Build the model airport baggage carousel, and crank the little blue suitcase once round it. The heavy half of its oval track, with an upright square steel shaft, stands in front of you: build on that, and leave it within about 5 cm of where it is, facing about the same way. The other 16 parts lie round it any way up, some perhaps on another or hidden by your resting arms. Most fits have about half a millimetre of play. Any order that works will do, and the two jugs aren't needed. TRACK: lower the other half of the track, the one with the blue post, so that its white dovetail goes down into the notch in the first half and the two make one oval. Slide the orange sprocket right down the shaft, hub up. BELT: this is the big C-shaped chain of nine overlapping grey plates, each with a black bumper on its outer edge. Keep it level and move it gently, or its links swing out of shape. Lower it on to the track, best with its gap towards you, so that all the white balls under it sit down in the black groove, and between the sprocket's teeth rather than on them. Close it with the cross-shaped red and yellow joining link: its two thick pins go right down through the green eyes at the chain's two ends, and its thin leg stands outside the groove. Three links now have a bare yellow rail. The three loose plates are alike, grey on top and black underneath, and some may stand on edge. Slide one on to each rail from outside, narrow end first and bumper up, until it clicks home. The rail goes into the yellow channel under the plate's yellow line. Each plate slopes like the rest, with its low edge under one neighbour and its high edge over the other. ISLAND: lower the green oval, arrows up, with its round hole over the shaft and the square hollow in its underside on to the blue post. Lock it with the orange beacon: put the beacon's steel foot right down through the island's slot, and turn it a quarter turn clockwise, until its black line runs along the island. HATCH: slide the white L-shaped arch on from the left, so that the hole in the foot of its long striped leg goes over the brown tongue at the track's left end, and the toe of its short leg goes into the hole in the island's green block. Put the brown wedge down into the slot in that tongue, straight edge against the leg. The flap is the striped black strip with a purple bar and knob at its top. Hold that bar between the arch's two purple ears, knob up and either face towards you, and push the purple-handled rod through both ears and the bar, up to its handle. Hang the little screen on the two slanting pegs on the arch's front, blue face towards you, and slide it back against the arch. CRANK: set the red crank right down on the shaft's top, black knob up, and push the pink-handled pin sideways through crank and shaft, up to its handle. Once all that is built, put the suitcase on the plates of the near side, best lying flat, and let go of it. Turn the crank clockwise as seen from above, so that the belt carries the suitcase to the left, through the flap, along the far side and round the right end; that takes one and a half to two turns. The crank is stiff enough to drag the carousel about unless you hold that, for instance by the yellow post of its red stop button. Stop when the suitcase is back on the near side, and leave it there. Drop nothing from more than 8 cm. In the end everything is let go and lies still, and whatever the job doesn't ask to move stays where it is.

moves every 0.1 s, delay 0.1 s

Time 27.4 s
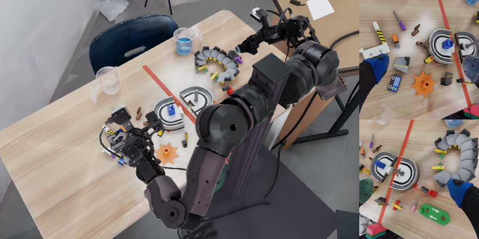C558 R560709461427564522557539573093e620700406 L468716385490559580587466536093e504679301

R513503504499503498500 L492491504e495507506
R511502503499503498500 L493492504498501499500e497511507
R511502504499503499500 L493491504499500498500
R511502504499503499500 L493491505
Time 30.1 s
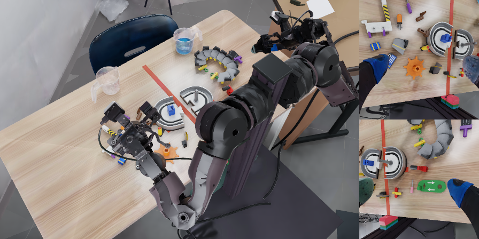C558 R575710455442576529579543544093e626698397 L470710378487572568569457559093e509691306

R506499490496506498500 L508501492497494496500e509506501
R503500493498504499500 L506501495498496497500e507507503
R502500494498503499500e507493495 L504499497500497498500
R504500494497504499500e509492494 L504499495499497499500
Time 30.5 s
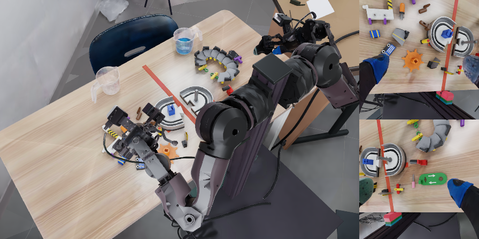C558 R577710451445579528582544537093e628696395 L473711376487575565564456564093e512693306

R505499493498504498500 L505500494498496498500
R504499493498504499500 L506501494498496497500
R503499494498503499500 L505501495498497498500
R502500497 L503501497
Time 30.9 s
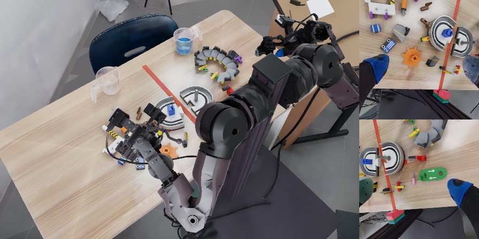C558 R578710449448580528584543532093e629695394 L475710374486577562559456568093e514693305

L501501498
hold
hold
hold
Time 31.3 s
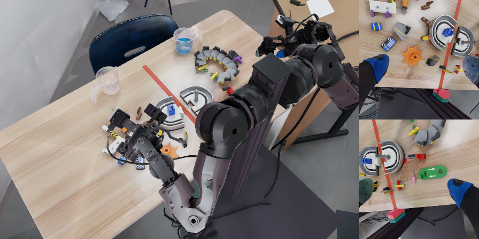C558 R578710449448581528584543532093e629695393 L475710374485577562559457568093e514693305

L505510509499502502460
L510519519499505505460
L516523526499508506469
L516523527498509506488
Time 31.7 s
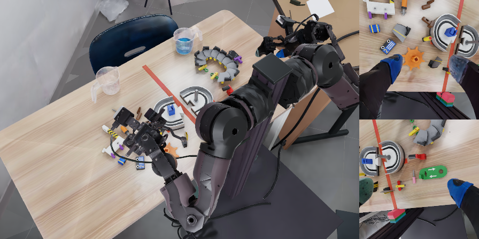C558 R578710449448580528584544531093e629695393 L477717379483577561565462566051e513693306

L515521525498508505500
L513520525499508506500
L512521526499508507500
L512522525498507507500
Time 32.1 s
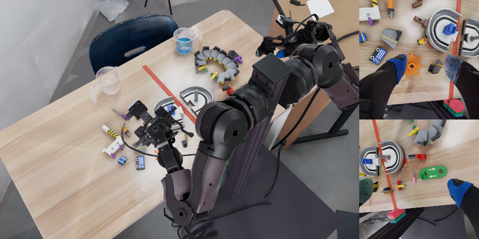C558 R578710449448581528584543531093e629695393 L483726389483577561575470559047e510696310

L513521526498507507500
L513521528499508506500
L513520527499508506500
L512520527499507506500
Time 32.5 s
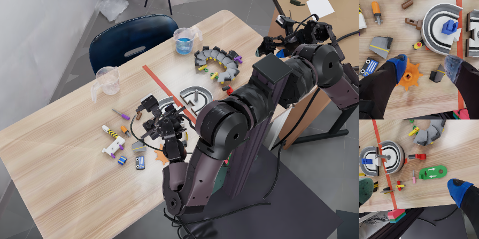C558 R578710449448581528584543531093e629695393 L487735399481578560583481552047e508700316

L513521528500508506500
L513521528500508506500
L513520526499507506500
L512517524499506506500
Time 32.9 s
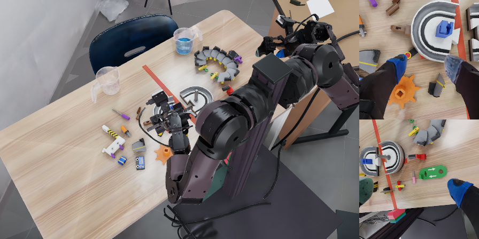C558 R578710449448581529584543531093e629695393 L492744408479577560589489544047e508705324

L510514520499506505500
L509512517500505503500
L505507511500503502500
L505506509500502502500
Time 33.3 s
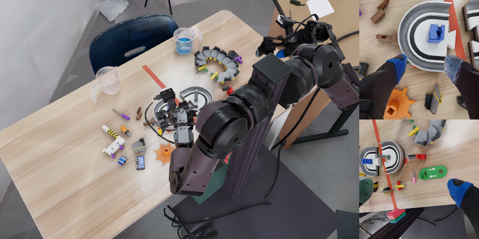C558 R578710449448581529584543531093e629695393 L495749414479577560592494539047e509708330

L504505509500503502500
L505506508500503502500
L503504508500502502500
L504505507500502501500
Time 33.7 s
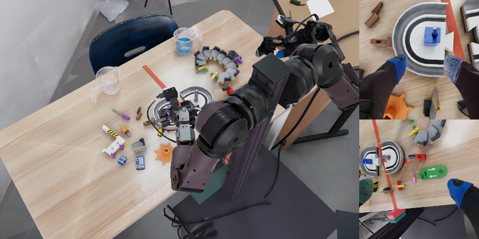C558 R578710449448581529584543531093e629695393 L496751417478577560593497537047e510709333

L504504507500502502500
L504505506499502502500
L503503505
L501501504
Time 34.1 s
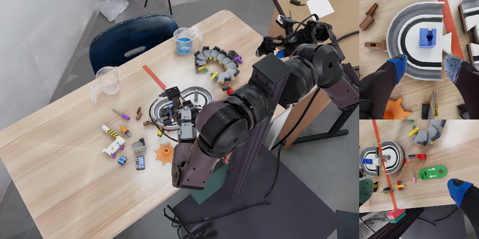C558 R578710449448581529584543531093e629695393 L497753419478577560594499535047e510710335

L500500502
hold
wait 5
L499505506501501500500
L497510511
